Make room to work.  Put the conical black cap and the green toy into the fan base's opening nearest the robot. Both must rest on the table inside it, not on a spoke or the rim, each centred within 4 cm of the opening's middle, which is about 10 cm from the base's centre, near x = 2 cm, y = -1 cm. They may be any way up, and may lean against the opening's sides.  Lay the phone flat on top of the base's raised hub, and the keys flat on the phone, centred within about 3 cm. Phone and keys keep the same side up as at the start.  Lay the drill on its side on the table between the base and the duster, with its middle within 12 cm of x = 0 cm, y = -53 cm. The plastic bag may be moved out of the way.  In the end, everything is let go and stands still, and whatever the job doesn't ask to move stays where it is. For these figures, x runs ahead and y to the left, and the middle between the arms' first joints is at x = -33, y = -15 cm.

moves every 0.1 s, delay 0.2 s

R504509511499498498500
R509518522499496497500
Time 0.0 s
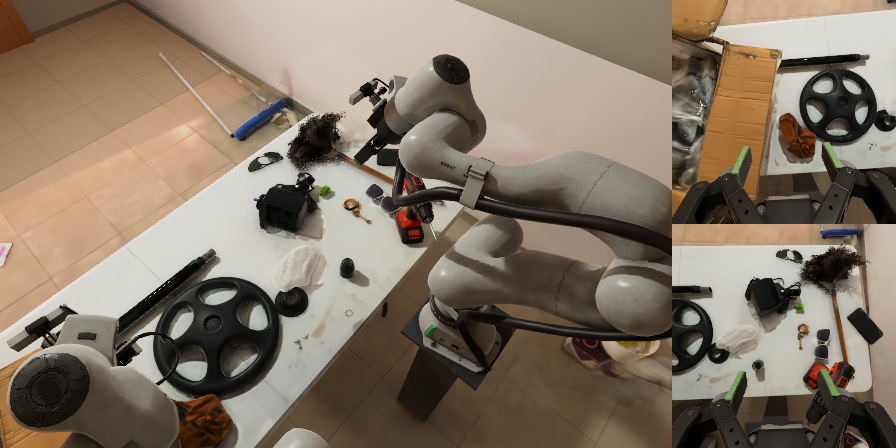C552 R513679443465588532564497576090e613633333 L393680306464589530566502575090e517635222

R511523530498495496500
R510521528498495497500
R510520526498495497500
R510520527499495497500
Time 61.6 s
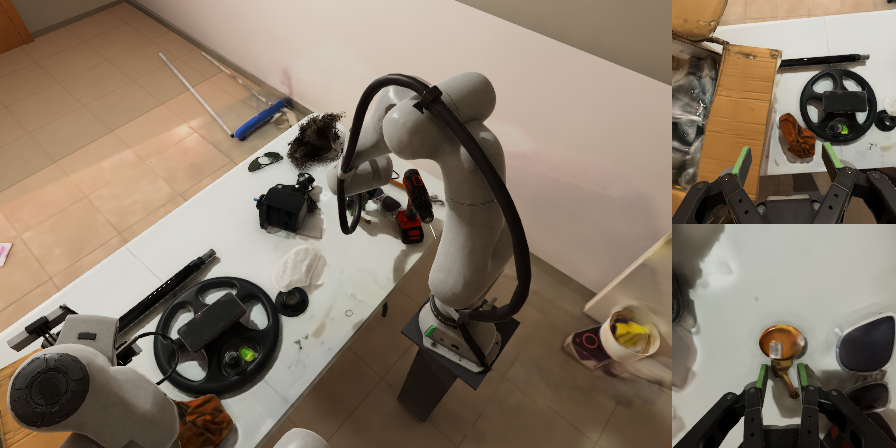C552 R511776474500600500588500547041e540622408 L393680306464589530566502575090e517635222

R500506501
R500503501500500500460
R499501500500500500460
R499500500500500500461
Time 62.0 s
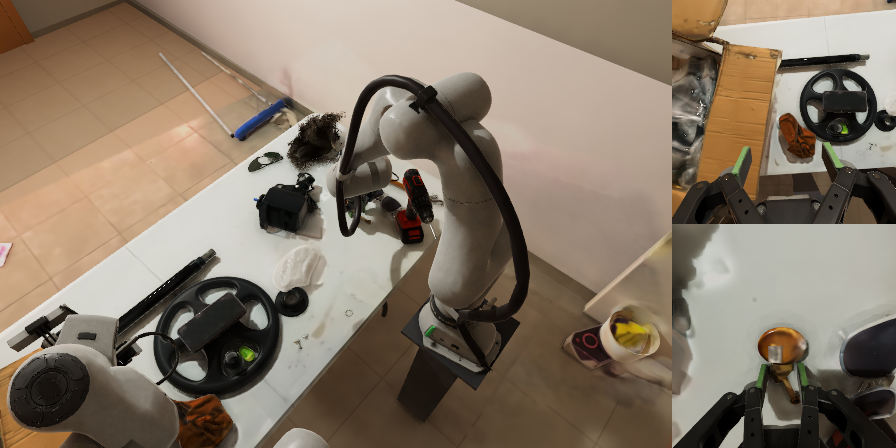C552 R511777474500600500588500547039e539623409 L393680306464589530566502575090e517635222

R500500500500500500470
R500500500500500500471
R500500500500500500471
R500486500
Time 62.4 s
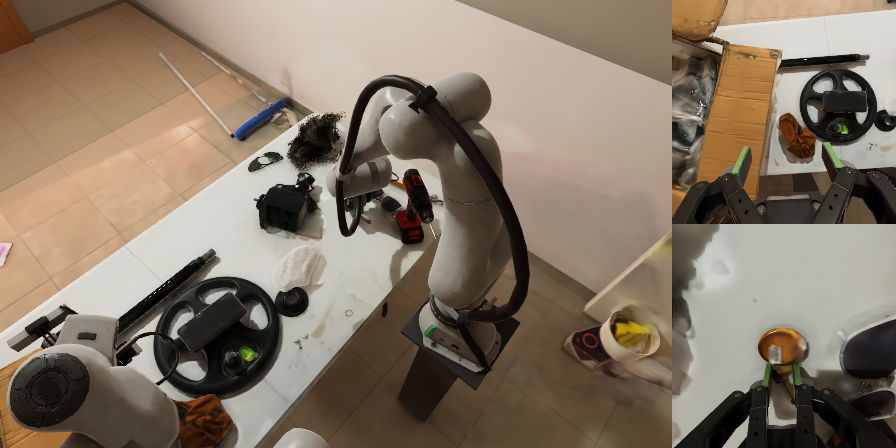C552 R511777474500600500588500547029e541621407 L393680306464589530566502575090e517635222

R500471500
R501460498
R502462497
R499468495
R496468492
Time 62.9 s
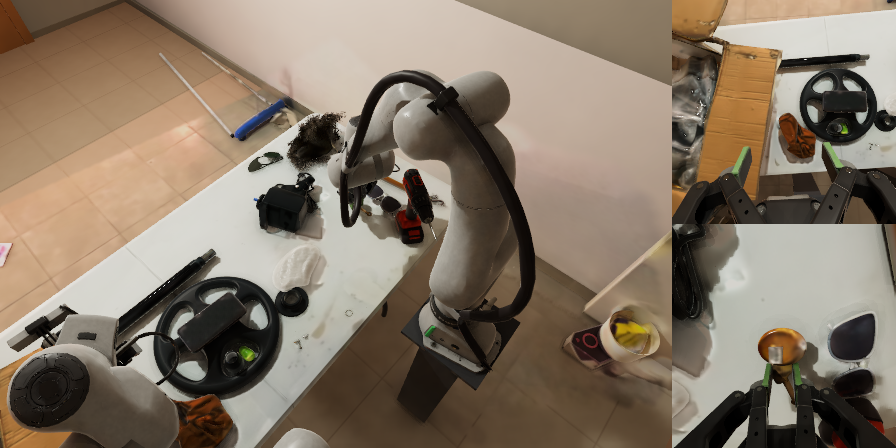C552 R510764474499600500588501547029e547616401 L393680306464589530566502575090e517635222

R490470485499496499490
R487474482500492499490
R482484478500489500490
R481490475500488500490
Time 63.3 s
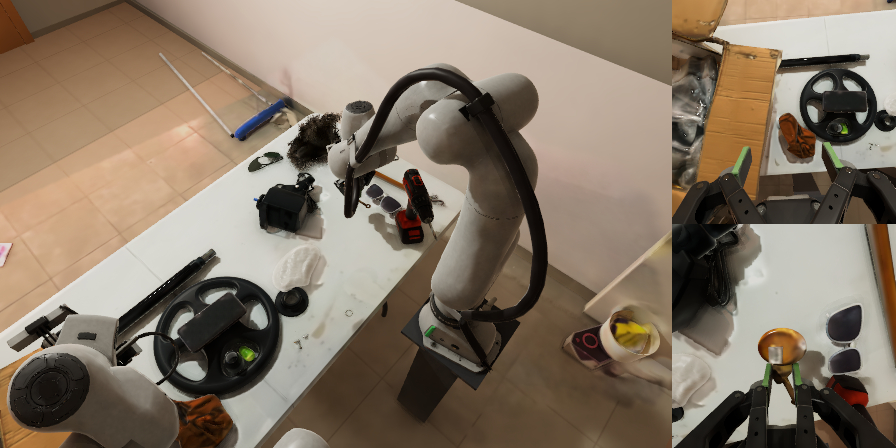C552 R506751469500600500585500553029e554612393 L393680306464589530566502575090e517635222

R480496473500488500490
R479498474500488499490
R478500473500488499490
R478500474500489500490
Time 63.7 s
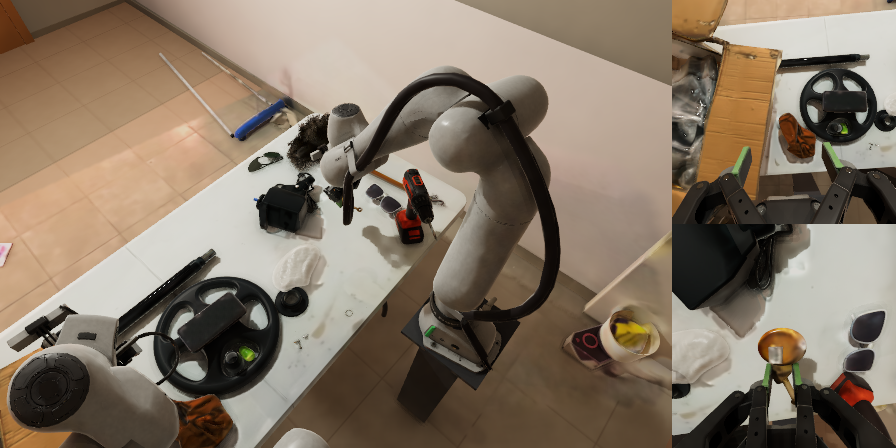C552 R495749457500600500572500569029e556610388 L393680306464589530566502575090e517635222

R479499475500489500490
R479499474500489500490
R478500474500489500490
R479500474500489500490
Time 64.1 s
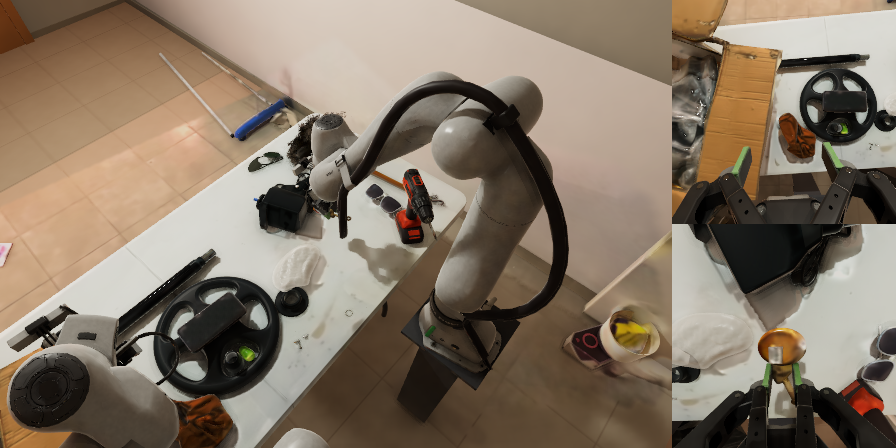C552 R485749446500600500560500580029e555610386 L393680306464589530566502575090e517635222

R479500475500489500490
R478500475500489500490
R477500475500489500490
R477500475500489500490
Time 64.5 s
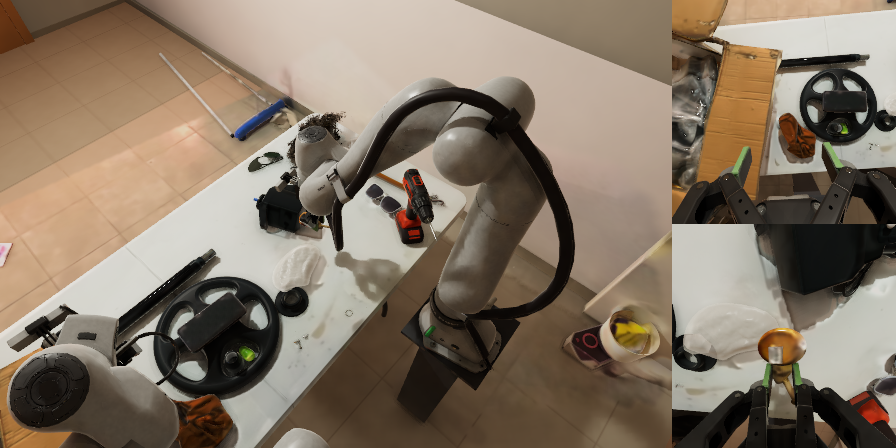C552 R476749436500600500545500589029e553610384 L393680306464589530566502575090e517635222

R477500474500489500490
R477500474499489500490
R478501475499489500490
R477501476500489500490
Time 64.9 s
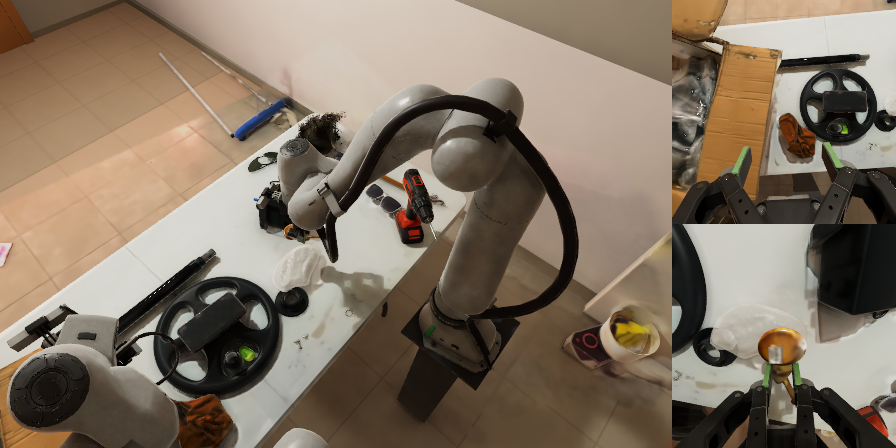C552 R467749426500600500531500595029e550611383 L393680306464589530566502575090e517635222

R477500475500489499490
R477500474500489499490
R478500476500489499490
R478500476500489500490
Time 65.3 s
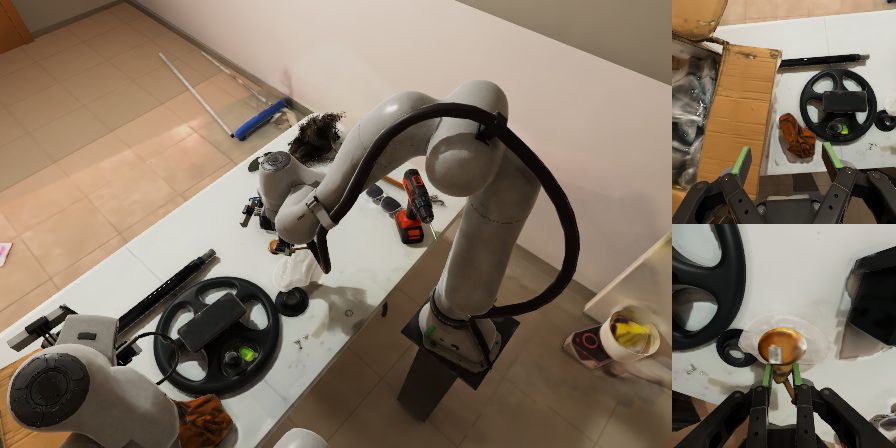C552 R456749413500600500513501599029e545612382 L393680306464589530566502575090e517635222

R478500475500489500490
R477500475500489500490
R477501476500489499490
R477501476500488499490
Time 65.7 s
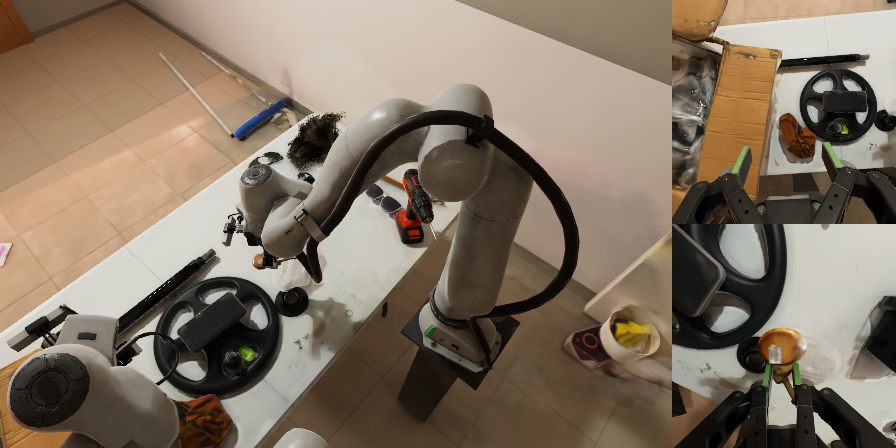C552 R448749404499600499498501600029e541614381 L393680306464589530566502575090e517635222

R477500476501488499490
R477499475501489500490
R477500476500489500490
R477501476500489500490
